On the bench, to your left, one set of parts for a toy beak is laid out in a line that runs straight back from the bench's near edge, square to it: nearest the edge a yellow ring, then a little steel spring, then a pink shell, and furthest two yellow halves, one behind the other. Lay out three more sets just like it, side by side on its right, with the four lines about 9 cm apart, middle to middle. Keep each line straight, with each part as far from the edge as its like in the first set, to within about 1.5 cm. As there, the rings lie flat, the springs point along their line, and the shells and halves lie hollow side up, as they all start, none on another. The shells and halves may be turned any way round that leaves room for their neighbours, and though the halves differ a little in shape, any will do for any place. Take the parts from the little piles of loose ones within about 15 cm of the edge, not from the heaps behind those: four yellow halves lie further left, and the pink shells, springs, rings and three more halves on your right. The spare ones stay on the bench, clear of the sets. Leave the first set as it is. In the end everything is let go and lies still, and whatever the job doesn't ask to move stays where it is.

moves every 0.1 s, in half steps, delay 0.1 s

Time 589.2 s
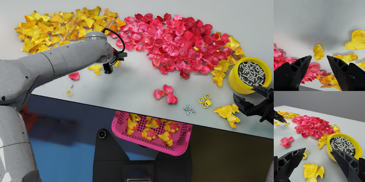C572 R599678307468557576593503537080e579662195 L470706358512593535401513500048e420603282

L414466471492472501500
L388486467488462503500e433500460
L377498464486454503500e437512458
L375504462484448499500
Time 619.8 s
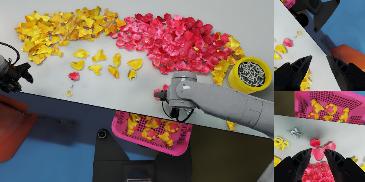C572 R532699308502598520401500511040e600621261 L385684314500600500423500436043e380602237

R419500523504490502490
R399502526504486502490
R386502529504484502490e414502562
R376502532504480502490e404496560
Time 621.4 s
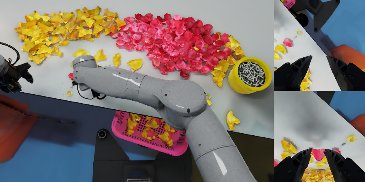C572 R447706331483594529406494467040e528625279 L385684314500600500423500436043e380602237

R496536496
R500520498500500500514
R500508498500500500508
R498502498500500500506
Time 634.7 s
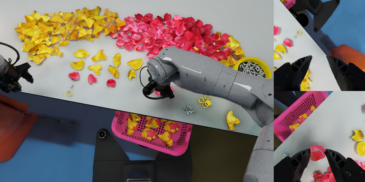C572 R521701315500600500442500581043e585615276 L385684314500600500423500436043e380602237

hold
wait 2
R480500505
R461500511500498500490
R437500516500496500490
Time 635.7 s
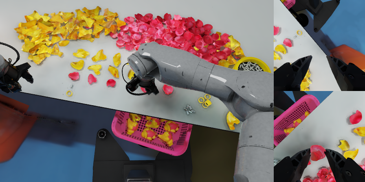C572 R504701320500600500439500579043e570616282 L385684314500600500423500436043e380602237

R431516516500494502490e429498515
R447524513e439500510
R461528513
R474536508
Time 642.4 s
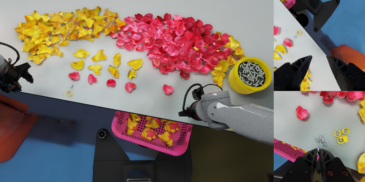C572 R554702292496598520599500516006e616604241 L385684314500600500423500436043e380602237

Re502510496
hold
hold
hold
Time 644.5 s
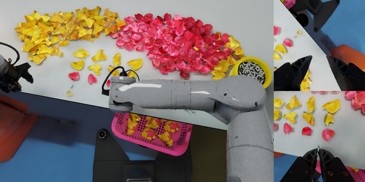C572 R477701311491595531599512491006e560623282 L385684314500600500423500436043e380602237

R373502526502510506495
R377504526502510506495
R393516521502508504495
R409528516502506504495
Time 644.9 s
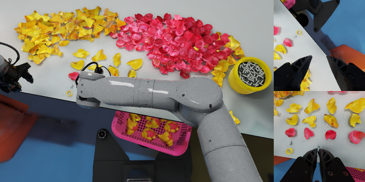C572 R453702317490594534598516485006e537626281 L385684314500600500423500436043e380602237

R442544510
R470554502
R492546499
R498534494
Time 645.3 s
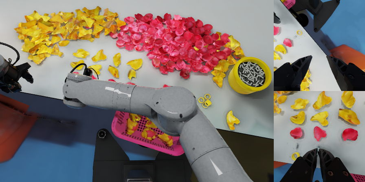C572 R443709320489593535597518483006e523628276 L385684314500600500423500436043e380602237

R498518496500500500514
R498508496500500500507
R498502496
Re500510494
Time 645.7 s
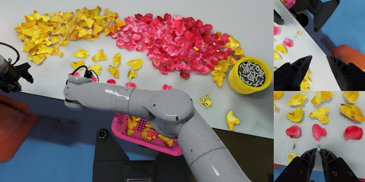C572 R443712319489593535597517483014e522630275 L385684314500600500423500436043e380602237

Re498510494
R498504494
hold
hold
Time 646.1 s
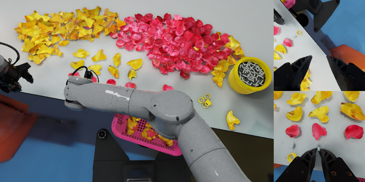C572 R443713319489593535597518483013e522631274 L385684314500600500423500436043e380602237

hold
hold
hold
hold
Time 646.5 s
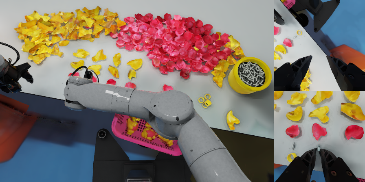C572 R442713319489593535597518483013e523631274 L385684314500600500423500436043e380602237

hold
R502484498
R502468494
R516448493498496500504
R531438490498492500500
R565450490496482498500
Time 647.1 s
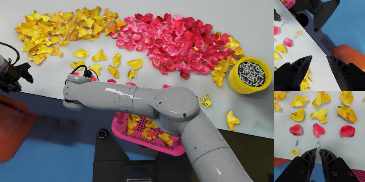C572 R445706317489594533597517485015e528629277 L385684314500600500423500436043e380602237

R591464482494476498500
R619484484492470497500
R627494482492464495500
R635500483492460493500
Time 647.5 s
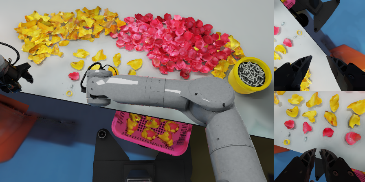C572 R463700313485596525599514504016e549625282 L385684314500600500423500436043e380602237

R635502479490458493500
R635500481489458491500
R635500481491456489500e606484467
R635500483493456488500e598486462
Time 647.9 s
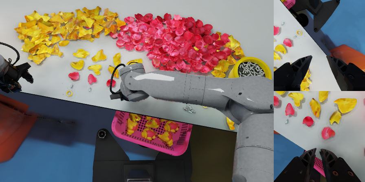C572 R490701308485598513593509535016e573620279 L385684314500600500423500436043e380602237

R631504478491458489500
R633504478493458488500
R633502480493460488500
R631502478495464488500e560410470
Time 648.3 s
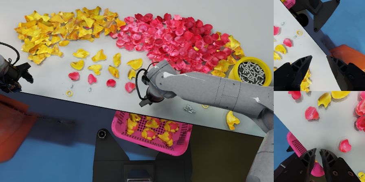C572 R517702304491599504577505563016e591615271 L385684314500600500423500436043e380602237

R629500480497468488500
R620494488499474488500
R604496489499480490500e532438470
R575498489499486492500
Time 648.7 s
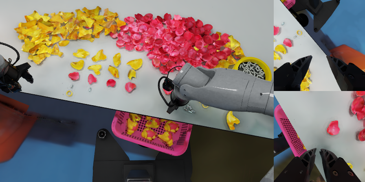C572 R540702300497600500561502579016e600601265 L385684314500600500423500436043e380602237

R558498492500490496500
R528498494
R510498497e502486498
Re496488504
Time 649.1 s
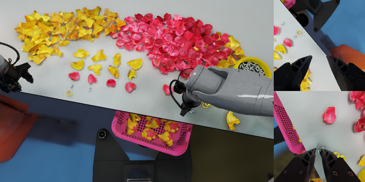C572 R550702299500600500556500583016e604596261 L385684314500600500423500436043e380602237

hold
hold
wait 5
R500512498
R502524498
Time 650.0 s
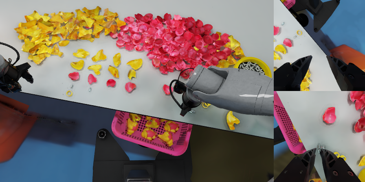C572 R549702298499600500556500583016e603595262 L385684314500600500423500436043e380602237

R504536498
R504542500e476494526
R504540500e472488528
R510532503
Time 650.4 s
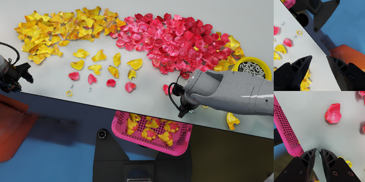C572 R549709298498600500556501583016e601596265 L385684314500600500423500436043e380602237

R506524504
R504520500
R502512500502500498484e485490513
R502506500502500498484e487486511
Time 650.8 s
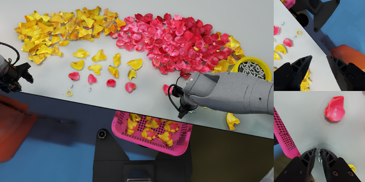C572 R550713298499600500556501583011e598596267 L385684314500600500423500436043e380602237

R504500502500500498495
R502500502500500500495
R502500502500500500495
R502488502
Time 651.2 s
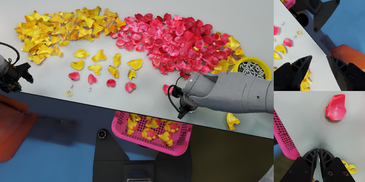C572 R550714298499600500556500583006e597594268 L385684314500600500423500436043e380602237

R500476502
R500460500
R500450500e499454492
R498448504e494448494
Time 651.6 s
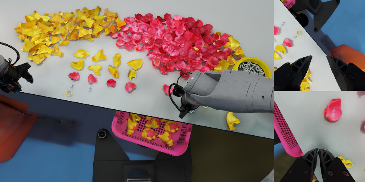C572 R550708298500600499556501583006e598591267 L385684314500600500423500436043e380602237

R502450506
R500472504
R500490502e496488500
hold
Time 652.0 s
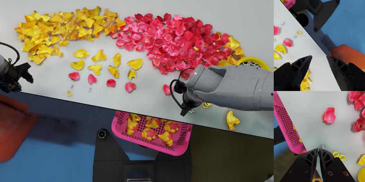C572 R550701298500600500556500583006e598584265 L385684314500600500423500436043e380602237

hold
hold
hold
R478500503500506500495
R456500509500512500495
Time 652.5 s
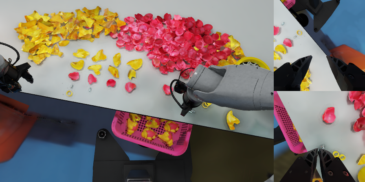C572 R549701298500600500557500582006e596583267 L385684314500600500423500436043e380602237

R435500516500516500495
R421502521500522498495e431496550
R401502526502532498495e413496556
R392500531502538498495
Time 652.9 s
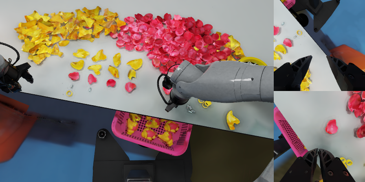C572 R535701301500600499570501571006e586584274 L385684314500600500423500436043e380602237

R380500530502544500495
R374502532502550500495
R372502530502552500495
R372502532502552500495
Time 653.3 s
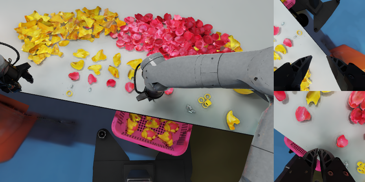C572 R511701307500600500591500542006e567587283 L385684314500600500423500436043e380602237

R372502532500552500495e423572521
R370502532500552500495e439612514
R369508520498548504495
R373512512496542504495
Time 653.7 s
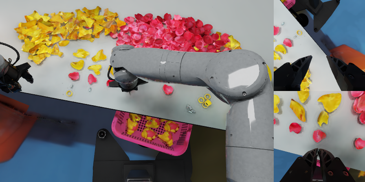C572 R487700315502600502600498505006e550600287 L385684314500600500423500436043e380602237

R397522515498532502495e411580484
R413532512498526504495
R446548501496516502495
R470554500498506500495e456560473
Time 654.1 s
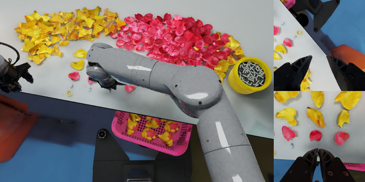C572 R467705318500600501599500483006e534615284 L385684314500600500423500436043e380602237

R492546501e479556477
R493536488494504502495
R498518494498502500514
R500508498500500500507
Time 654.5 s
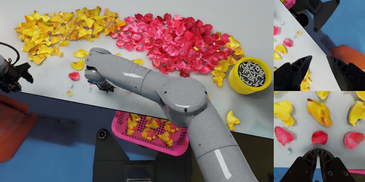C572 R465713318500600500598500481007e529623280 L385684314500600500423500436043e380602237

Re502516494
Re502516494
R498502494
hold
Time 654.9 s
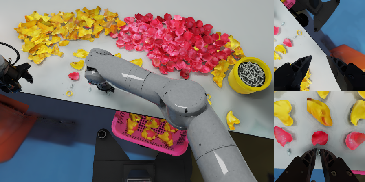C572 R465713318500600501598500481013e529625280 L385684314500600500423500436043e380602237

hold
hold
hold
hold
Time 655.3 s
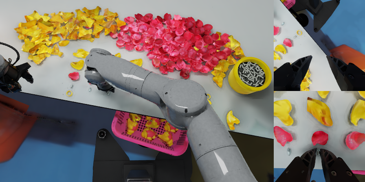C572 R465713318500600500598500481013e529625280 L385684314500600500423500436043e380602237

hold
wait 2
R500484500
R500468500
R508450499502496500505
